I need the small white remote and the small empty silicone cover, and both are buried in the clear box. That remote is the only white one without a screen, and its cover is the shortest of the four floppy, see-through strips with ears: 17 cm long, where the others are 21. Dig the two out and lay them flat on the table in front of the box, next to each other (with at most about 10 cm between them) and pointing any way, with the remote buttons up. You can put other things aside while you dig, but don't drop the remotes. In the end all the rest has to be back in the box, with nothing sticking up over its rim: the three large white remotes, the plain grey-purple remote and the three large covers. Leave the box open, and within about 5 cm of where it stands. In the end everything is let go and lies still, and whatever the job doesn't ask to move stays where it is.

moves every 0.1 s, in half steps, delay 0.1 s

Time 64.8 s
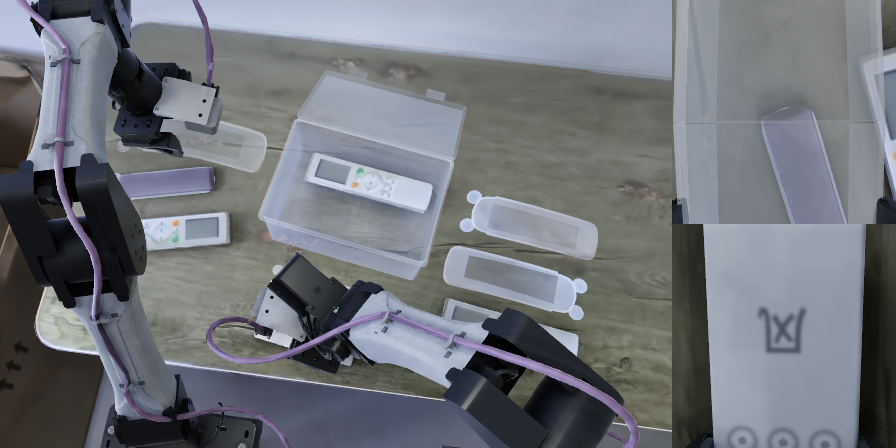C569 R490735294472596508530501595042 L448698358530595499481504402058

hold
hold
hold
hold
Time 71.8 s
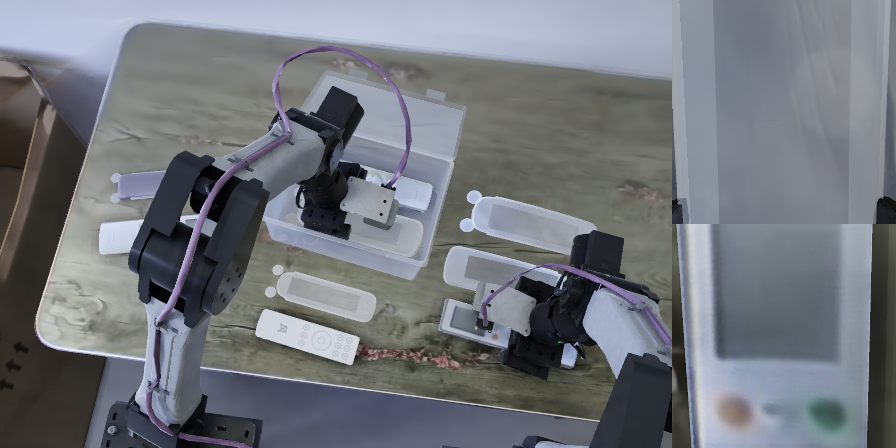C569 R563735296472595509530500595076 L506735340530595491471500404058

hold
R498500500500500500462 L498502498498500502514
R498500500500500500462 L498500498498500502512
R500500500500500500479 L498500498500500502509
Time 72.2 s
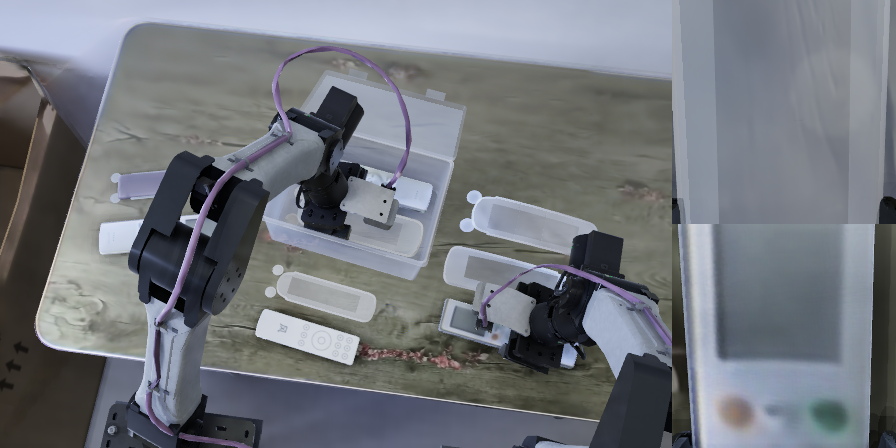C569 R563735296472595509530500595055 L506735340530595491471500404065

R500500500500500500488
R500500500500500500488
R500500500500500500488
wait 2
L496476503
L496452503
R498476500 L498406502
R496454503 L501360504
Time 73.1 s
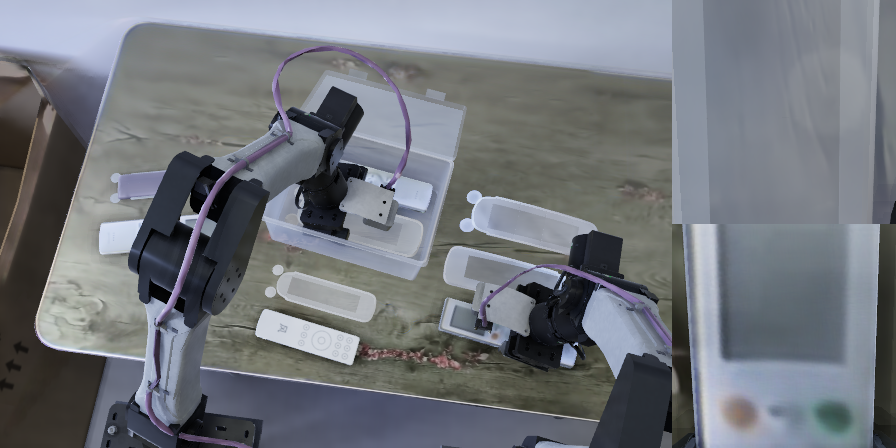C569 R563735296472596509530500595051 L505734338528595488471497404069

R495410505 L500320510506500497500
R494374513 L495306505505500495500
R492350514 L447340490501492496507
R486344501 L403380474495484497507
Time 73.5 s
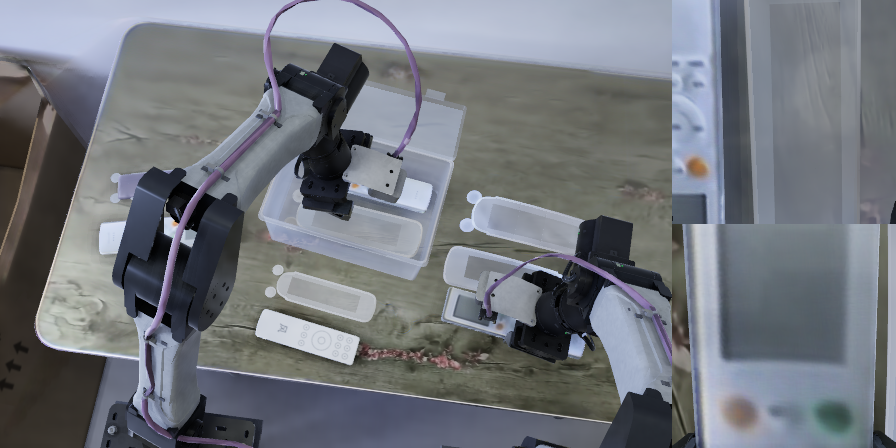C569 R563720300473595513530496595051 L506708342530595494472502404072

R460364504491502504490 L361426468493476495500
R436382515489502504490 L350452472496474491500
R407426536489502504490 L354468474500476488500
R397464557489506504490 L364472480503478485500
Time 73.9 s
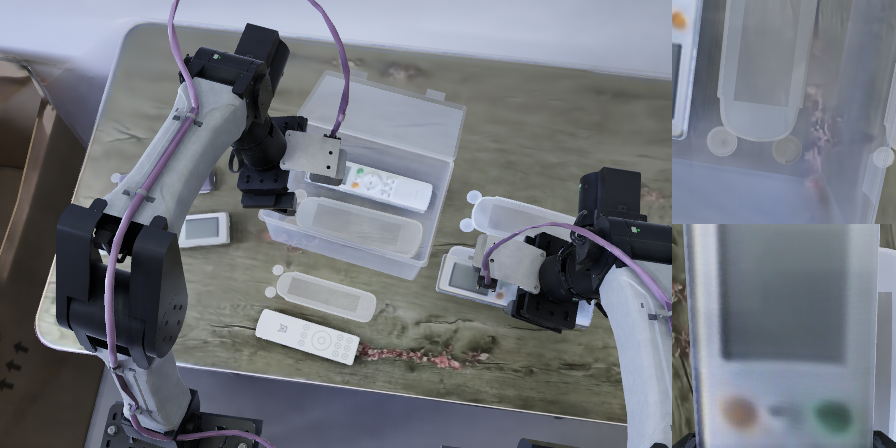C569 R554700305472595511526496597051 L480702338531595495492497400075

R392492574492510502490 L369470485507480484500
R393498588498514500490 L369470487509482486500
R394492604506514501490 L371470485509484486500
R392488615511514502490 L369470485509484486500
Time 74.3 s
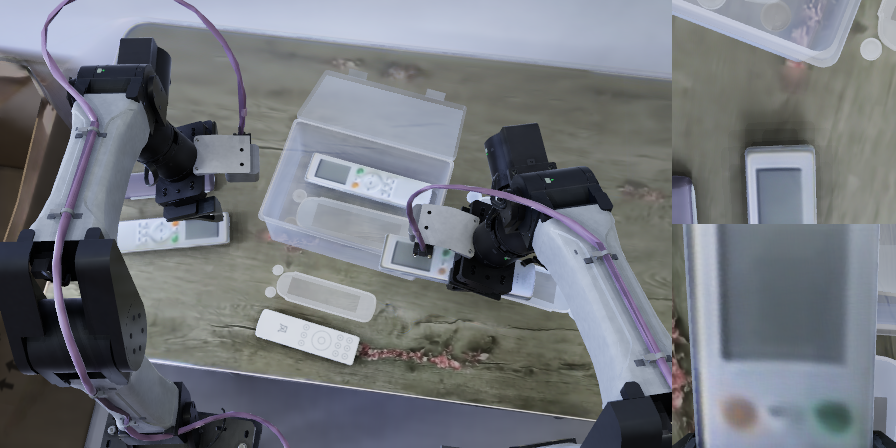C569 R535702314472596502524504597051 L455701337535594501511497401075

R390488617511514502490 L370472483509484486500
R388490614511512504490 L370472483509484486500
R394490604509510504490 L382472490510486488500
R403488596509510504490 L391474497508488488500
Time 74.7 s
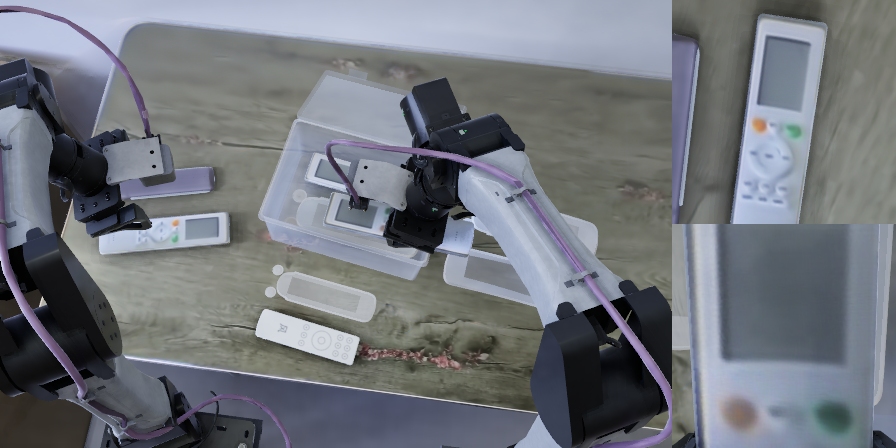C569 R519704328473596504526504596051 L433699334537593508526498403075

R427486575507508503490 L424478499506494489500
R448484555507506503490 L449478498506498491500
R475484529504506501490 L482480500507504493500
R491484516 L500480502507506493500
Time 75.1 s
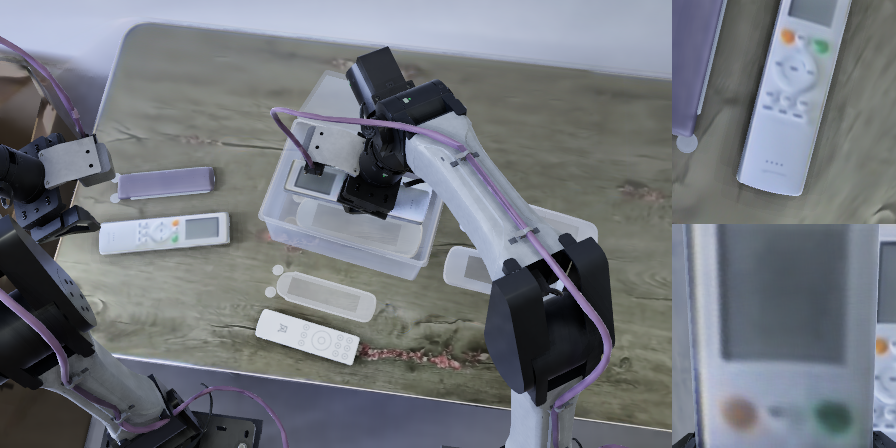C569 R507705339472596506528502596051 L418699333538592511534497406076

R496484511 L507480505507506493500
R496484513 L507482507507506495500
R495484515507500503490 L507482507507504495500
R493484516507500503490 L508482509507504495500
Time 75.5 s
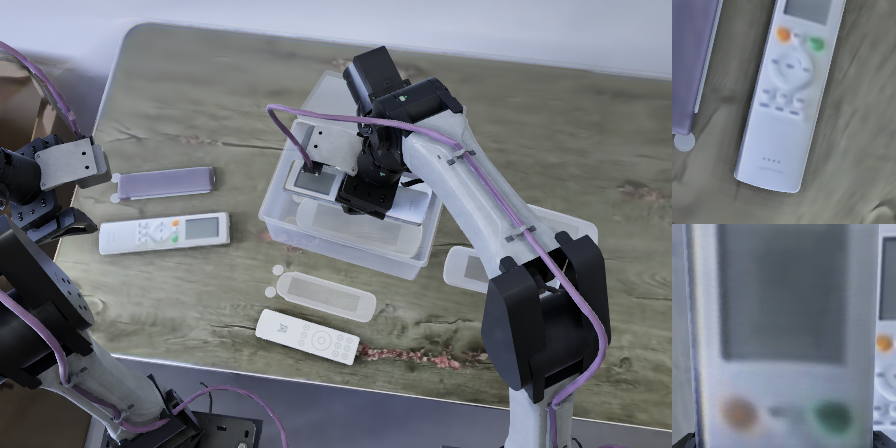C569 R507704339473596506530503595051 L418698332540591511533497406076

R494486513507500503490 L505484507505504495500
R496492509 L505490503
R499498506 L504496499
R499498504 L502500498
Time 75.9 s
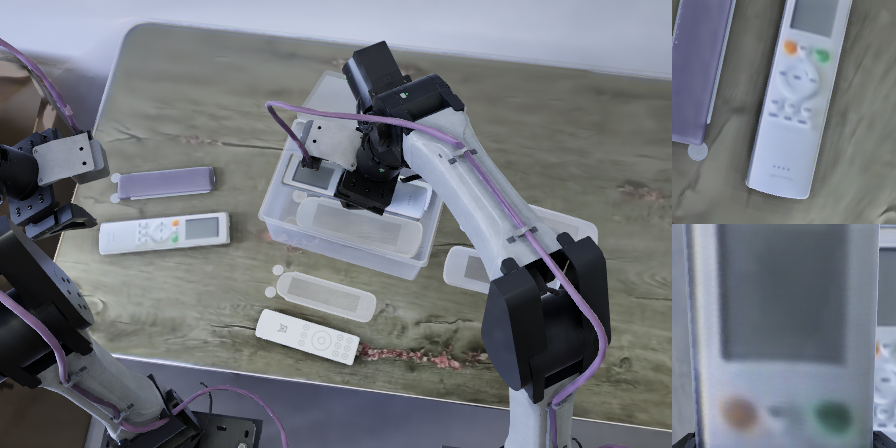C569 R506703340472596507530501596051 L418696333542590513531499405076

R499498504
R499498504
R499498504
hold
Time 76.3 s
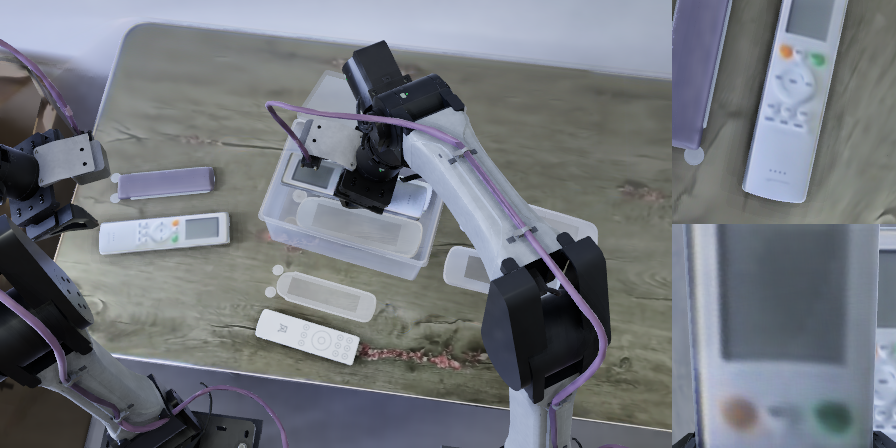C569 R506703340472596508530501596051 L419696333542590512531499405076

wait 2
R500524500 L511520502501504504500
R500548500 L521538504499508506500
R502594498 L538574507498514513500
R503628493 L549594513500520518500
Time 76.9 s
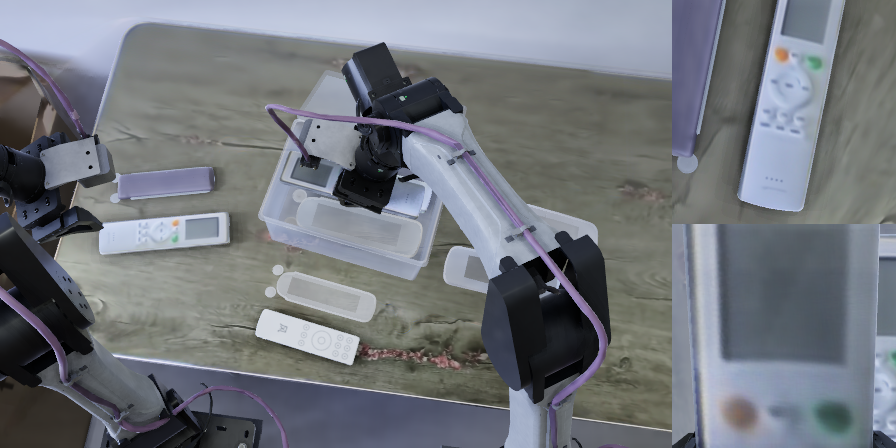C569 R506708341472595509530500596051 L422702333543590509527497404076

R502632498 L550610517501524526500
R497622505 L541610523506526529500
R494588511 L527604525507518527500
R494564511507500503490 L515600524509510523500
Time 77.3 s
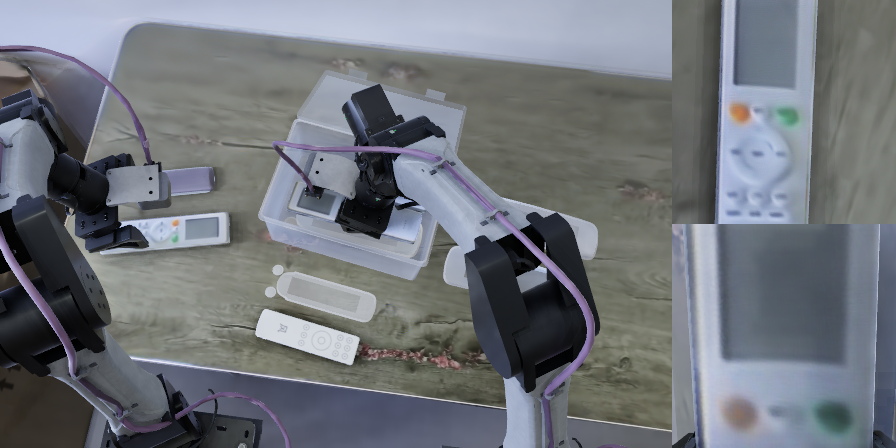C569 R507727339473596506530502595051 L434718333537593500510496401076

R495536507 L500592518507500517500
R500522500 L490582512507496513500
R503516493 L485564509506496511500
R504516489 L487552505506496509500
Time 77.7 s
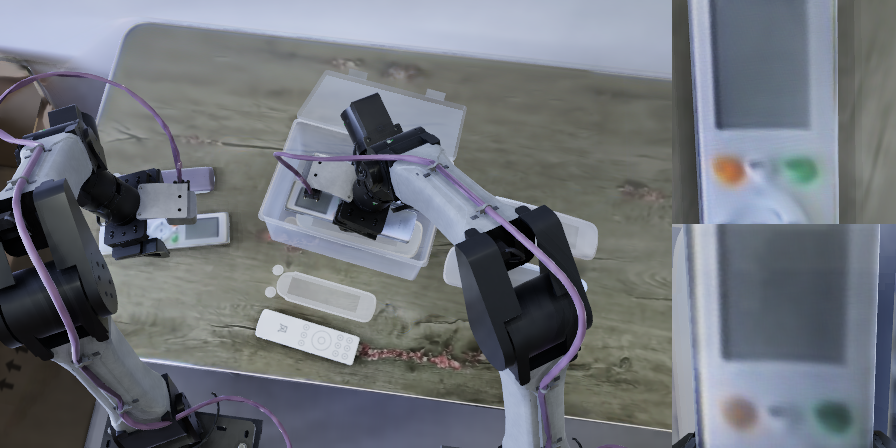C569 R505730342471595510530499595051 L436731334534594500507497400076

R505516485 L489534504504496509500
R507516484494500499490 L488522502503496507500
R505514485494500499490 L490512502502496508500
R502508491 L491512498499496506500
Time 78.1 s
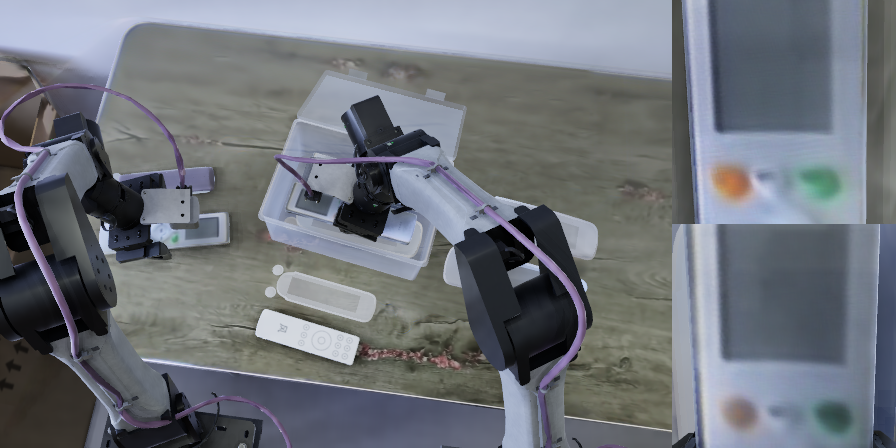C569 R506731341472595509530499596051 L436734335533594502507500400076

R501504496 L493512493499496504500
R501504496 L493510493497496505500
R501502496 L495508495
L495504497
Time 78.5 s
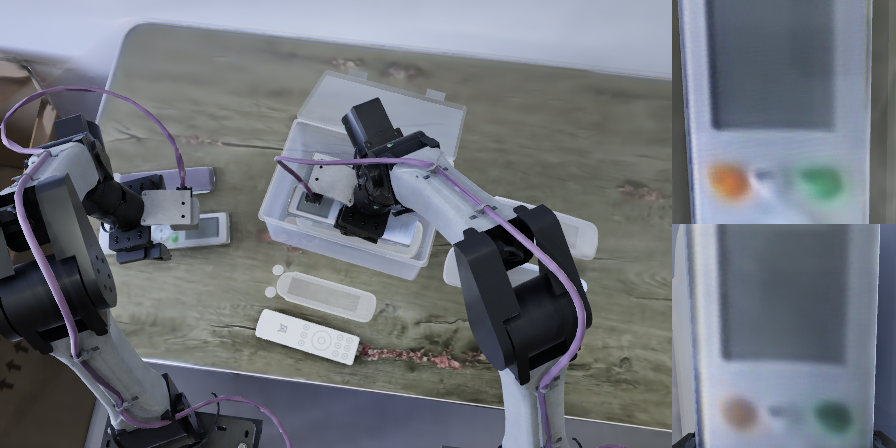C569 R506732340472596509530500596051 L435735334531595502508499400076

L498504498
hold
hold
hold
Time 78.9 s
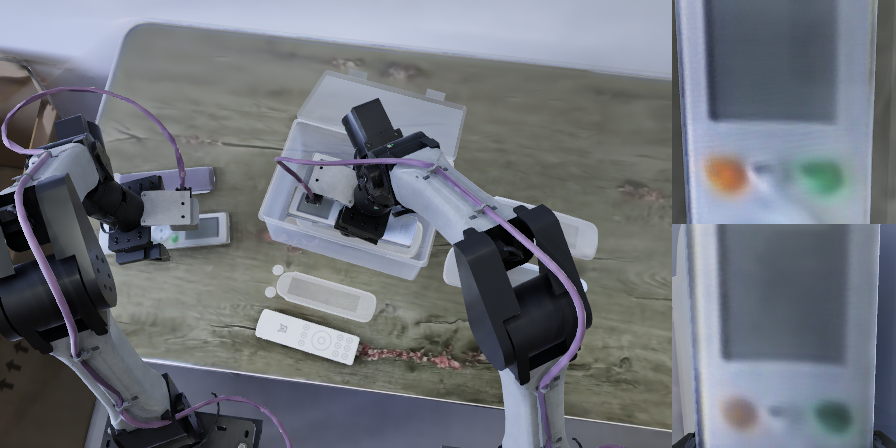C569 R506732340472596508530500596051 L435735334530595502509499400076

hold
R500500498500500500518 L500500500500500500462
R500500500500500500518 L500500500500500500462
R500500500500500498513 L500500500500500500479
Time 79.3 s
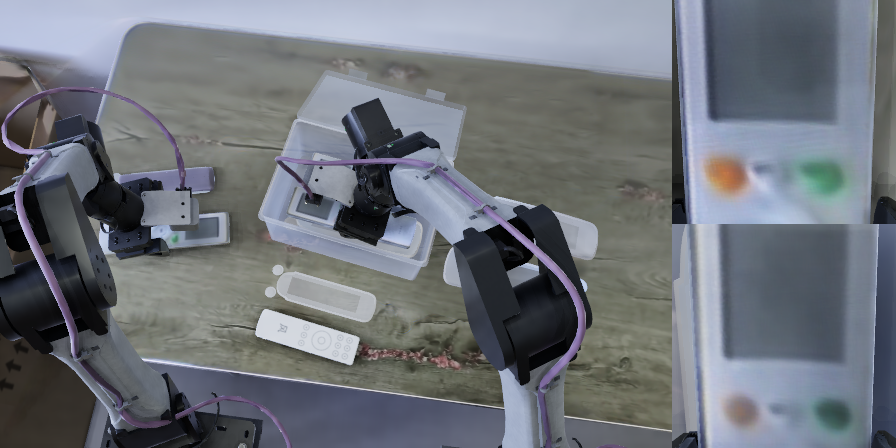C569 R506732340471595508529501596061 L435735334530595502509499400055

L500500500500500500487
L500500500500500500487
L500500500500500500486
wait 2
R501478504
R501454504
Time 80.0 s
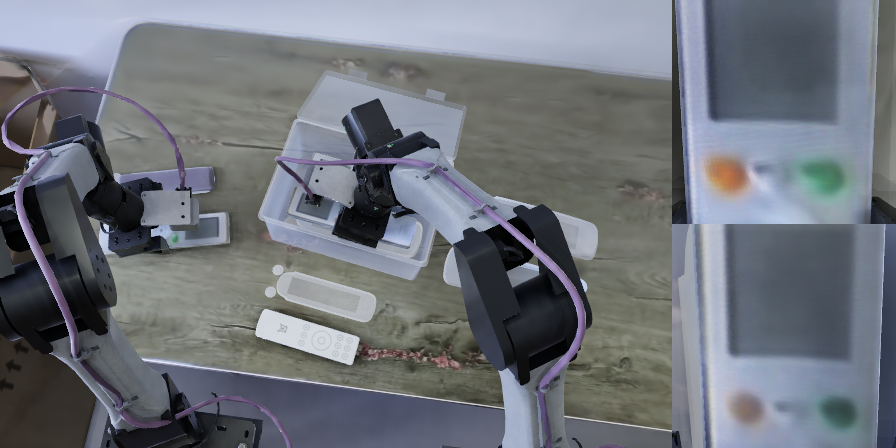C569 R506732340472596507529501596068 L435735334530595502509499400052

R499412506 L502476500
R501376504 L504454499
R508344500 L508410500
R517326493 L509366504
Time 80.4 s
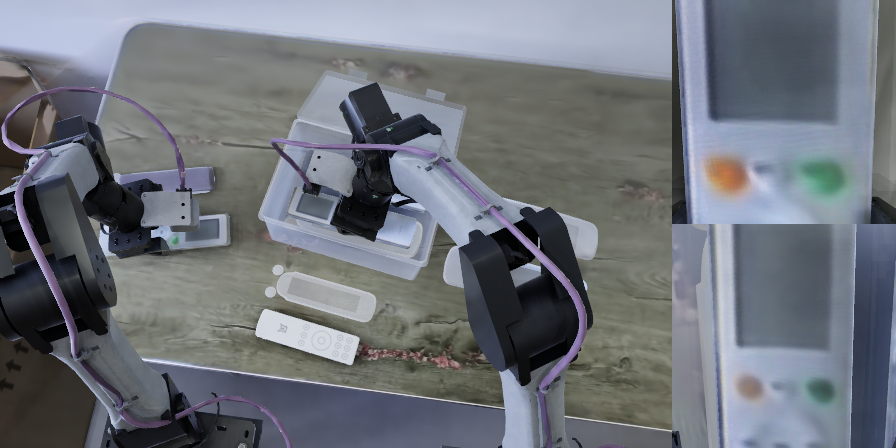C569 R505720341472596507529502596068 L435734333531595499510496401052

R556352473505500503519 L512330510506500501490
R595388453501500504519 L521320504
R632436435496498503510 L559346490500506498490
R642466435499496504500 L592374482493512497490
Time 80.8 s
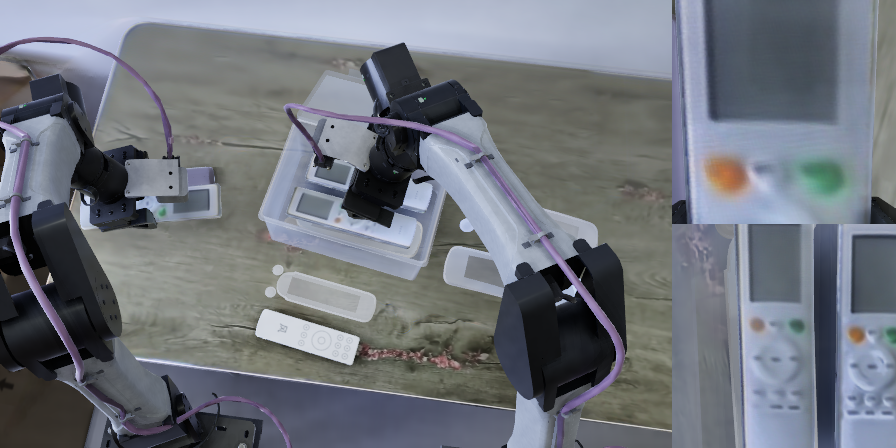C569 R513702339470595510531499595086 L435712338529596505510502400052

R636482435502492508500 L629420481493518495490
R626482437504488509500 L642450488495518497490
R621476444509488513500 L646472496497516496490
R619476444509486513500 L646478504502516498490
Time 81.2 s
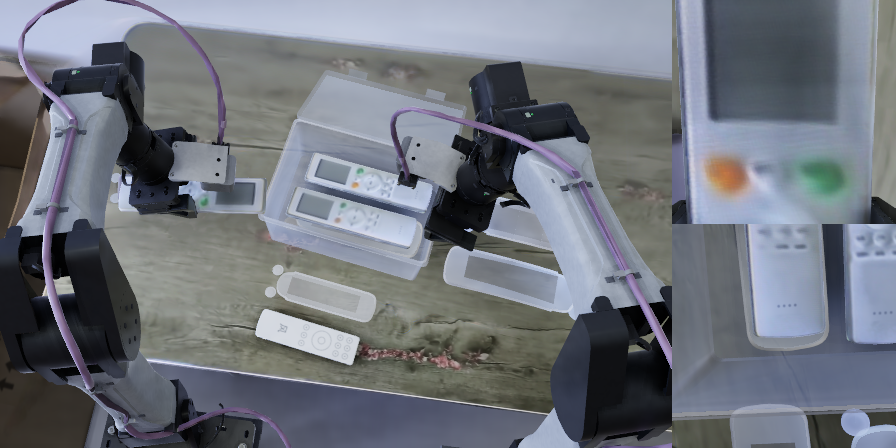C569 R538700331469595509535503594086 L455703336529596497496498400052

R619478440509486513500 L643482513506514497490
R618482438508484511500 L645484523507514497490
R616484435508484511500 L644490529507514495490
R613482433506482511500 L647492530507514495490
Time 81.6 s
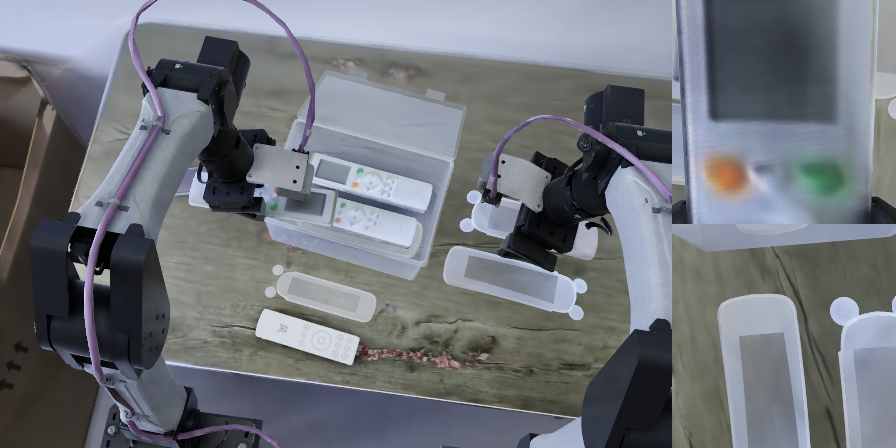C569 R564699323466593512537502593086 L482704336527596491481496402052

R599482436506482511500 L638490528507512495490
R588482440506482511500 L629488526507512495490
R559484458506482511500 L598486522507508495490
R539488468504482509500 L573484518507504495490
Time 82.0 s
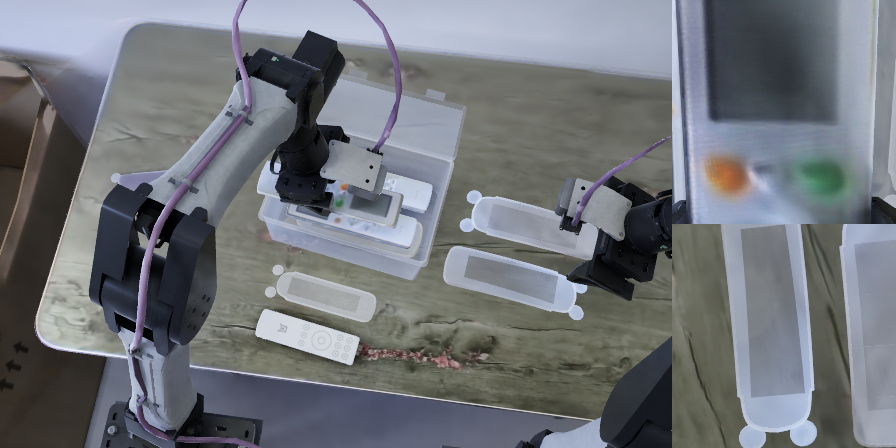C569 R583697315463592513536501593086 L503705338526596489472497404052

R510490480503484507500 L539482513505500495490
R493488487502488508500 L521480514505498495490
R488488490501492506500 L511480512505498495490
R488488492501494506500 L510480510505500495490
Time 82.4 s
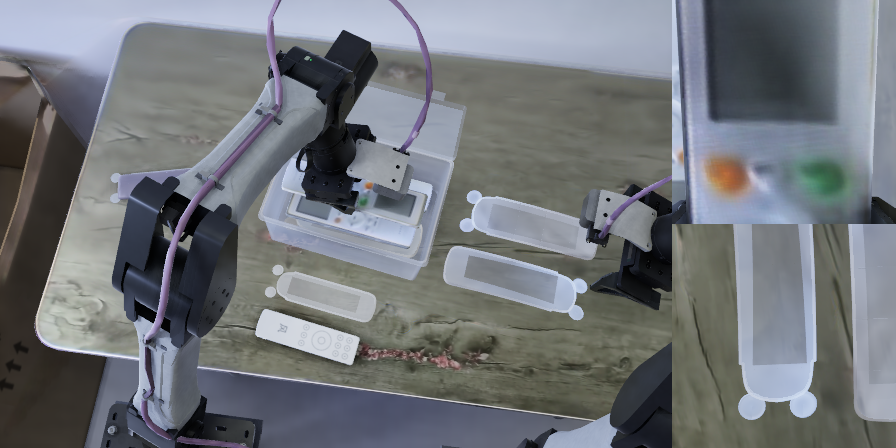C569 R586697313461591512531501595086 L507705338527596489471497404052

R489490494501496506500 L508482509505500495490
R489490494501496506500 L508482509505500495490
R491490496 L508484509503500495490
R493492497 L507486505
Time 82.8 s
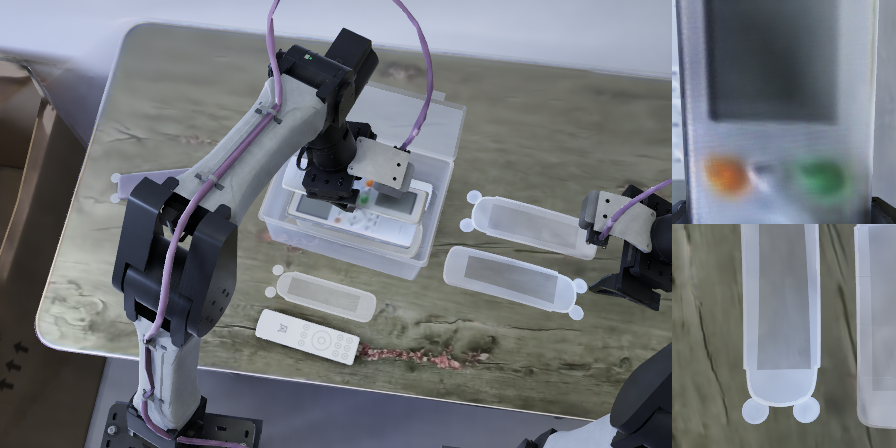C569 R585697312459591511529501596086 L508704339527596490471498404052

R498494498 L505490503
R498498498
L501500496
hold
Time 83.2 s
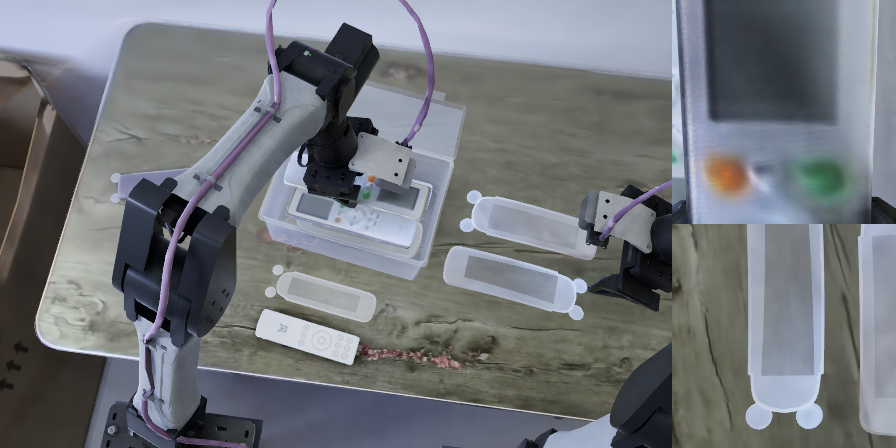C569 R584696312458590511529501596086 L508703340528596491471499404052

hold
hold
hold
hold
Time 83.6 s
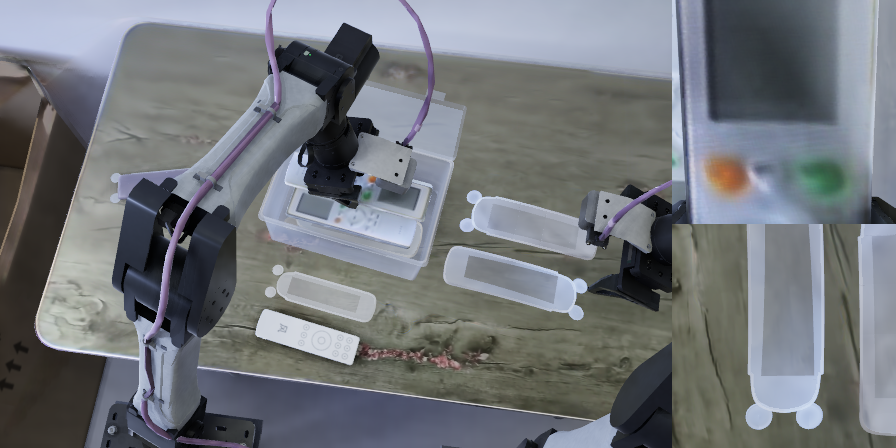C569 R584696312458590511529501596086 L509703340529595490471499404052

R491520504499500496500 L500522500
R479538508499500494500 L500542500
R462576514498502488500 L500580498
R449600522497502484500 L500604502
R449618530498504478500 L503606507
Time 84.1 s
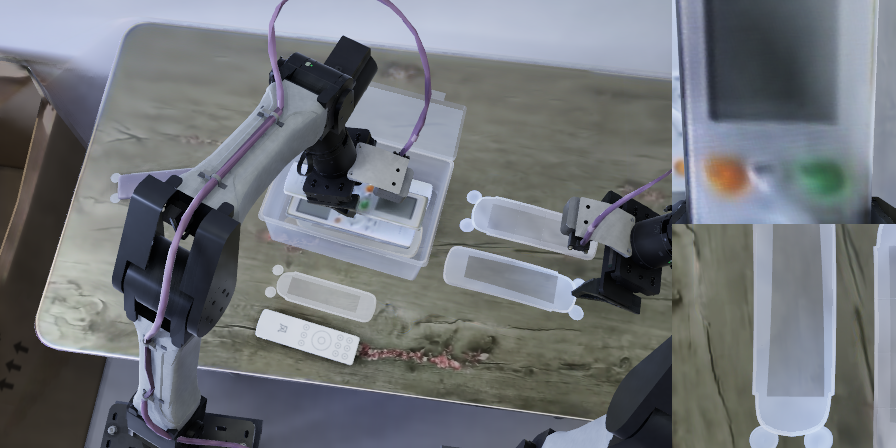C569 R577705312458591507526505596086 L507712337527595488471496404052

R457624541501508473500 L509598515507500497490
R472618542505510475500 L510576518507500497490
R481612540506510476500 L510558518509500496490
R500602533505512483500 L509536515507500497490
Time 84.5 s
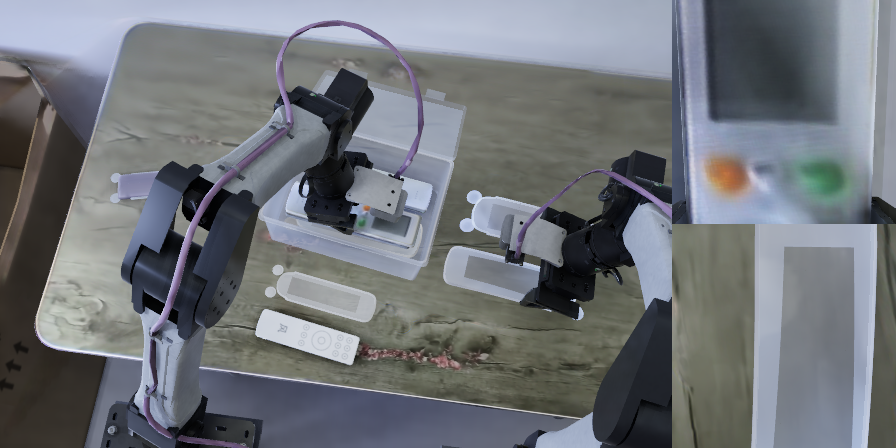C569 R567722314465594505526504597086 L508725338528595488471496404052

R509592525506510487500 L504522509
R515574515506508489500 L503514506
R512562508504506491500 L500514502
R511542506504504491500 L500514498
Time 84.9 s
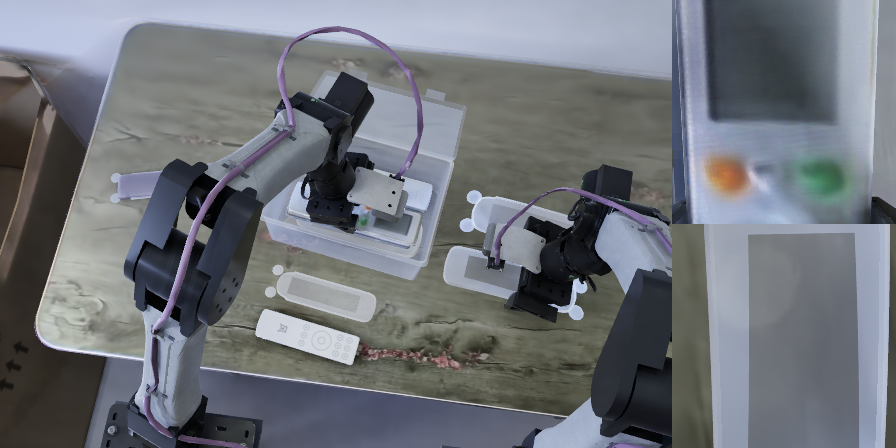C569 R567733316468595507528502596086 L508726339529595490471499404052

R509528504503504493500 L500514498
R509520502501502494500 L497512496
R508518500499502494500 L500508498
R507516497497502494500 L500504498
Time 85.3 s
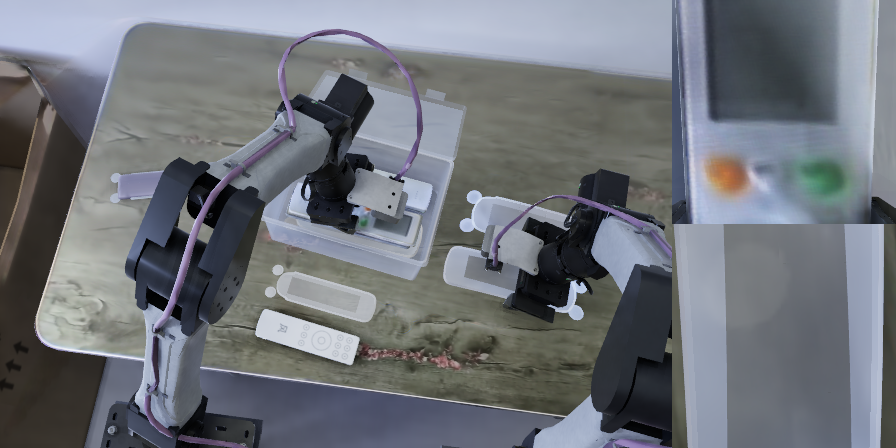C569 R567735317469595509529500596086 L508727339529595490471499404052

R505516495497502494500
R505516495
R503512495
R502506500
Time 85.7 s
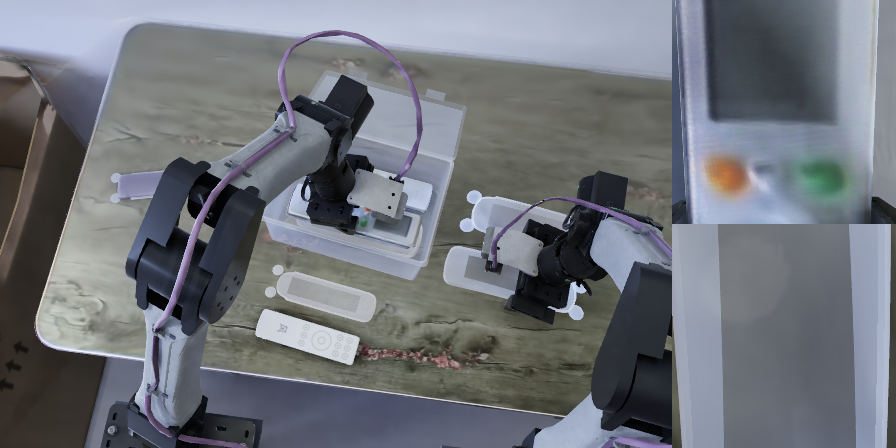C569 R568736316471595509529500596086 L508728339529595490471499404052

hold
hold
R500504500500500500460 L498500500500500500516
R500504500500500500460 L498500500500500500516
